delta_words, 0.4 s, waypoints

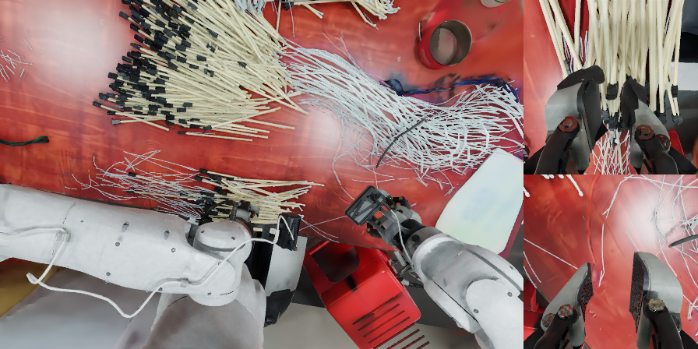R 239 570 -185, -26 94 22, 65 0 76, 29. L -34 607 -230, 13 99 -8, -15 -6 -99, 12. Camera 722, 0 98 -21, 100 0 0

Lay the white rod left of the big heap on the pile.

R right 0 open 1 L left 2 up 75 tipaway 1 ccw 4 tipright 27 open 72
